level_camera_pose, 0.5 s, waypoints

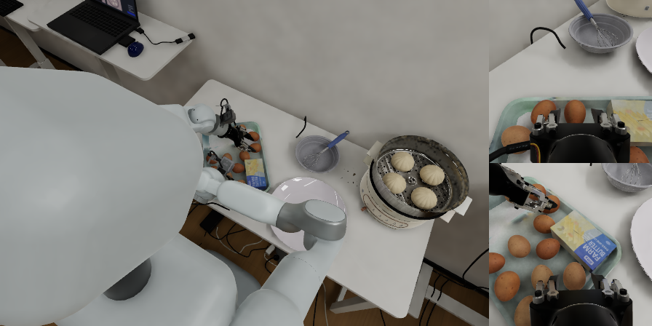R -22 1022 491, 30 87 40, 80 0 -60, 57. L 38 1023 677, 64 76 9, 14 0 -99, 56. Camera 1071, 0 87 50, 100 0 0
R494756373530587540580500440057 L509756419564576509514500401056

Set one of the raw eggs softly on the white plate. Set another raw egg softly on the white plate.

R495762374530587540580500440057 L512761420564577509514500401057
